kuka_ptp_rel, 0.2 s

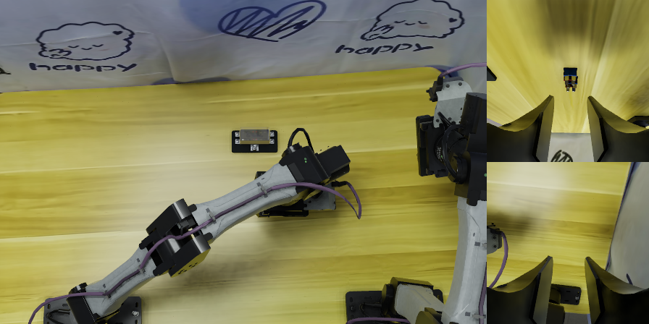R joints -9 75 91 -76 -8 -14, 258 -335 269, 51 7 -86, 13 -99 0, 35. L joints -62 141 129 -87 -5 28, 222 -34 62, 1 17 -98, -100 0 -1, 38. Camera -21 2 1338, 25 -1 -97, -2 -100 0

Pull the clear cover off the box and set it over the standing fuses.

R: PTP_REL {A1 1.28, A2 0.00, A3 -4.50, A4 4.81, A5 -4.46, A6 -5.14}
R: GRIP(36.1)
L: PTP_REL {A1 3.42, A2 -7.82, A3 -9.53, A4 8.20, A5 4.40, A6 3.56}
L: GRIP(50.2)
